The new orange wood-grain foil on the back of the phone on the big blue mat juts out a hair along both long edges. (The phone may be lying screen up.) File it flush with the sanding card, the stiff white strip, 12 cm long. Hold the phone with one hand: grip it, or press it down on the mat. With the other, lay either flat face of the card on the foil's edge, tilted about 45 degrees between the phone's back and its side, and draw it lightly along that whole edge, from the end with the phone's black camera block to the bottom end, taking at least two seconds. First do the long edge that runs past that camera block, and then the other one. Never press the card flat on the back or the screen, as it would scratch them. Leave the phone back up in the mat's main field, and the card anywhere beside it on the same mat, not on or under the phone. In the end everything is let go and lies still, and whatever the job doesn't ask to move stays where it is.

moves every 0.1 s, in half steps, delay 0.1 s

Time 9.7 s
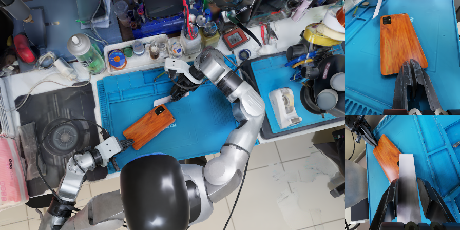C579 R496702305439566457503556583028e547665289 L467710273576549542548501412000e421684208

L494512494493498501500
L494512494493498501500
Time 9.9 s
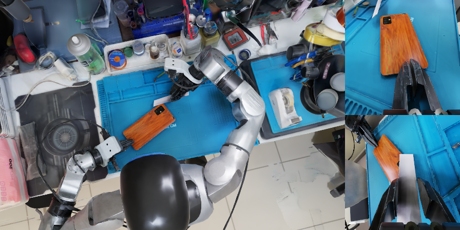C579 R496701305439567457503556583028e547665289 L467710273576549542548501412000e421684208

L494512494493498501500
R510502496 L494512494492498503500
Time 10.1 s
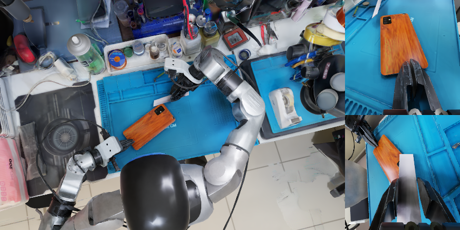C579 R496701305439567457503556583028e547665289 L467710273576549542548501412000e421684208

R521506493 L494512497493498501500
R521510490 L496512496493498501500
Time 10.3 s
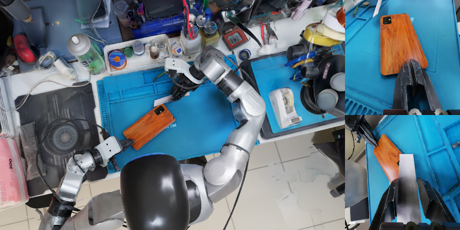C579 R497702305440567457503556583028e548665289 L467710273576549542548501412000e421684208

R514510489500500500490 L496512496494498503500
R506508491 L494512494494498503500
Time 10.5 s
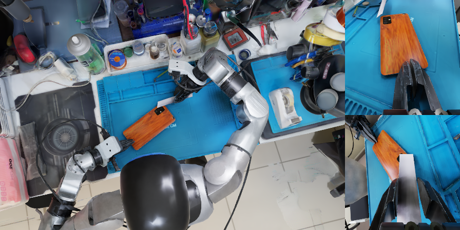C579 R499703304440567457503556583028e550665288 L467710273576549542548501412000e421684208

R504506493 L496510496494498503500
R501504496e506492497 L496510496494498503500
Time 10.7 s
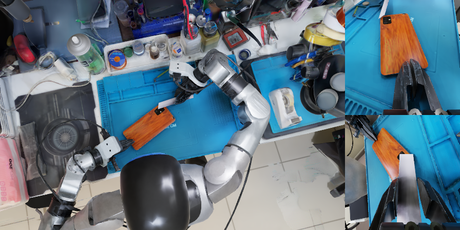C579 R500703303440567457503556583028e551665287 L467710273576549542548501412000e421684208

Re504490499 L496512496494498503500
L496512496494498503500
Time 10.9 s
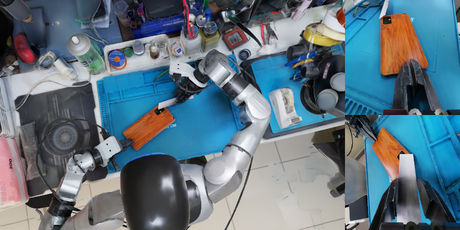C579 R500703303440568457503555583028e551665287 L467710273576549542548501412000e421684208

R501504499 L496512496494498503500
L496512496494498503500
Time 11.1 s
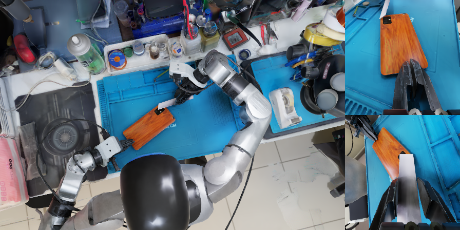C579 R500703303440567457503555583028e551664287 L467710273576549542548501412000e421684208

L496512496494498503500
L496510496494498503500
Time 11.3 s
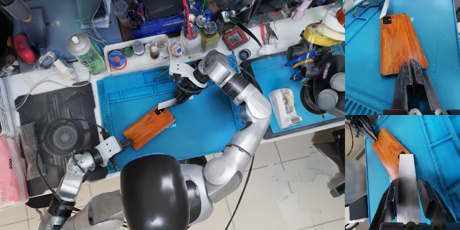C579 R500703303440567457503555583028e551664287 L467710273576549542548501412000e421684208

L496510496494498503500
L496510496494498503500
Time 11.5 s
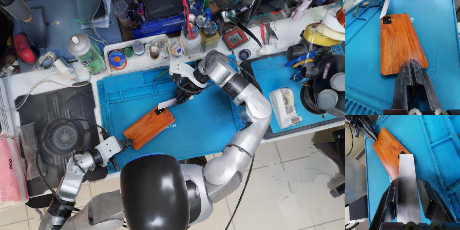C579 R500703303440567457503555583028e551664287 L467710273576549542548501412000e421684208

R499502496 L496512496494498503500
R496500493 L496512496494498503500
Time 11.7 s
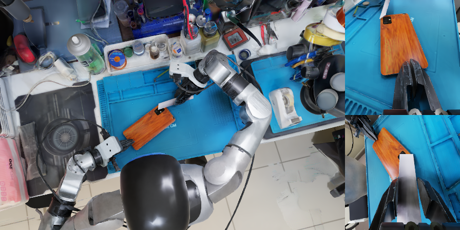C579 R500703303439567457503556583028e551664287 L467710273576549542548501412000e421684208

R491500489 L496510496494498503500
R487500482 L496510496494498503500
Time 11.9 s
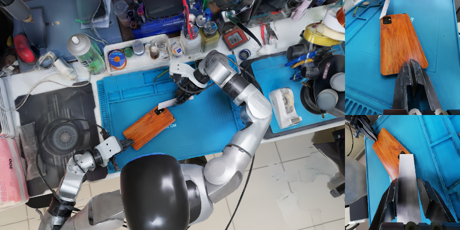C579 R500703303439567458504556583028e551664287 L467710273576549542548501412000e421684208

R482498479 L496510496494498503500
R480494477 L496510496494498503500
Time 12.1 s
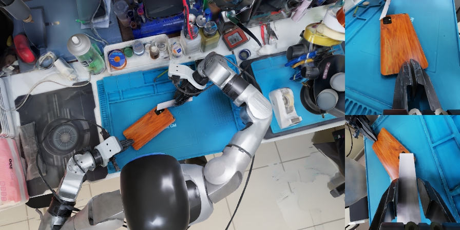C579 R499704302440568458504555583028e552664287 L467710273576549542548501412000e421684208

R476494479500496497490 L494512494494498503500
R473494479 L496510496494500503500
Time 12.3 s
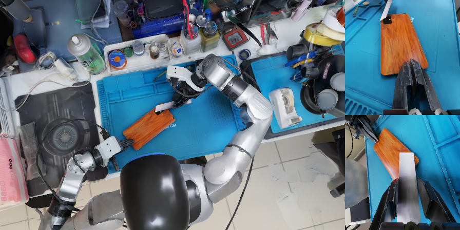C579 R498704300440568458505556583028e552665287 L467710273576549542548501412000e421684208

R473496479 L496510496494500503500
R474494480501496499490 L494512494493498501500
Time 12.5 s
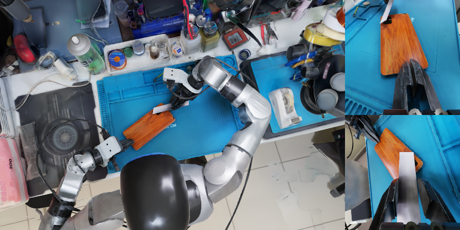C579 R496704298441569457505556583028e551665287 L467710273576549542548501412000e421684208

R473494479500494497490 L494512494493498501500
R473494482 L494510497494498503500
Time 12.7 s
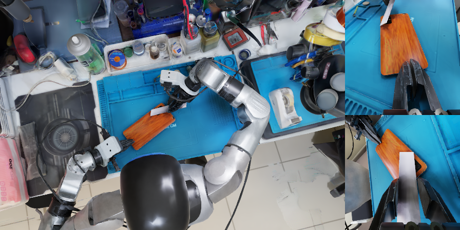C579 R494704297442569457504556583028e550665288 L467710273576549542548501412000e421684208

R472494480500496497490 L494510497494498503500
R473494482 L494512494493498501500
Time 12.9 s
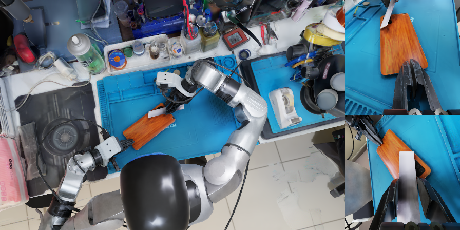C579 R492704295444570456504556583028e548665289 L467710273576549542548501412000e421684208

R473494479501494499490 L494512494493498501500
R474492480501494499490 L496512496494498503500
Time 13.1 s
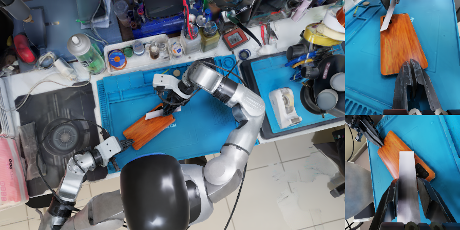C579 R490704294445570455505556583028e547666289 L467710273576549542548501412000e421684208

R474494480503494497490 L494510497494498503500
R474494480 L496510496494498503500
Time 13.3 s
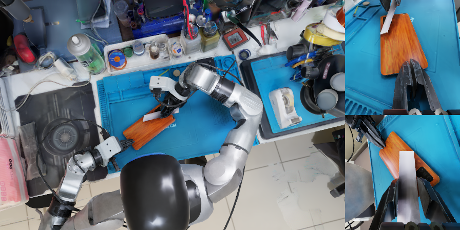C579 R488703292446571455504556583028e546666290 L467710273576549542548501412000e421684208

R474494480500496497490 L494512494493498501500
R473492479500496497490e479490510 L494512494493498501500
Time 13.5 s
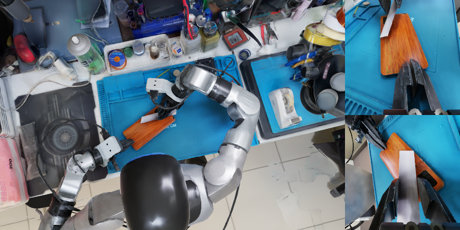C579 R486703291447572455504555583028e544667290 L467710273576549542548501412000e421684208

R474494480500496497490e477486509 L496510496494498503500
R474496480500496497490 L494510497494498503500
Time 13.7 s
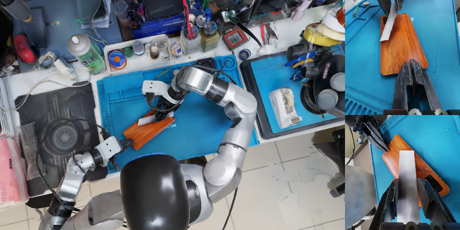C579 R484703289449573454504555583028e542666291 L467710273576549542548501412000e421684208

R474498480500496497490 L496510496494498503500
R474498480500496497490 L494512494493498501500
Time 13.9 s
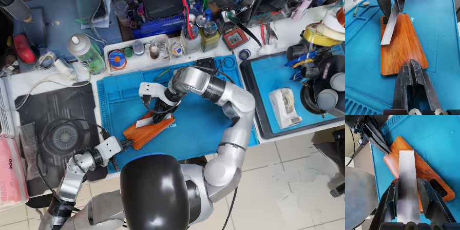C579 R482703287450573454504555583028e541666292 L467710273576549542548501412000e421684208

R476496479500496497490 L494512494493498501500
R476494479499494496490e476482507 L496510496494500503500
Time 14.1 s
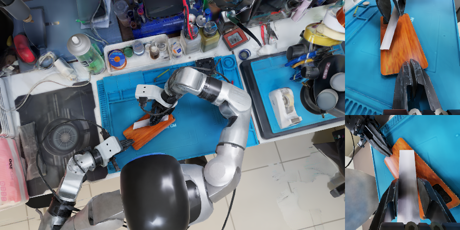C579 R480703286451574454504555583028e538666292 L467710273576549542548501412000e421684208

R476494479499494496490e476476507 L494510497494498503500
R474498480 L493512496493498501500
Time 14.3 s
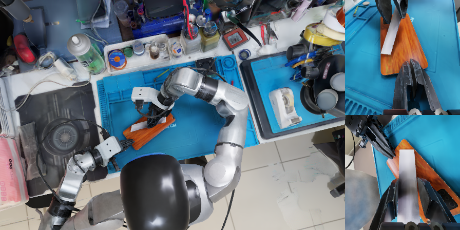C579 R478703284453575453503555584028e536665293 L467710273576549542548501412000e421684208

R473502479499498496490 L494512494493498501500
R470500482500496497490 L496512496494498503500
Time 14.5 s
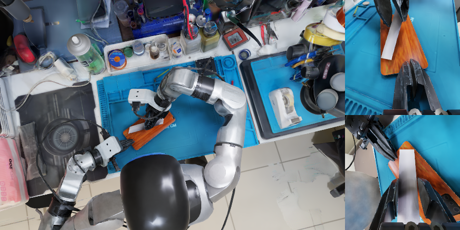C579 R477703283455575452503555583028e534663293 L467710273576549542548501412000e421684208

R472500483500496494490 L496510496494498503500
R473502487501496496490e469484503 L496510496494498503500
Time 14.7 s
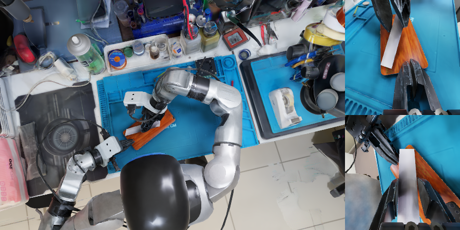C579 R474703281456576452503555583028e532663294 L467710273576549542548501412000e421684208

R479502487e475484503 L496512496494498503500
R480502489499496499490 L496510496494498503500
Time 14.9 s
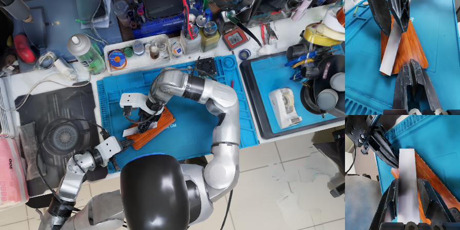C579 R472704280458577452503554584028e529663294 L467710273576549542548501412000e421684208

R486500492 L496510496494498503500
R491498494 L496510496493498501500
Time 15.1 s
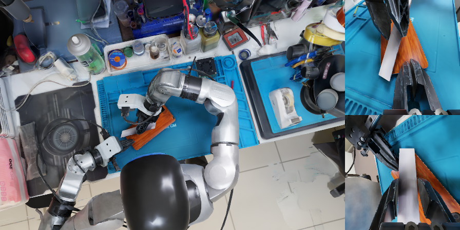C579 R471704280459577451503555583028e528662294 L467710273576549542548501412000e421684208

R497498497 L496510496493498501500
R497498497 L494512494493498501500
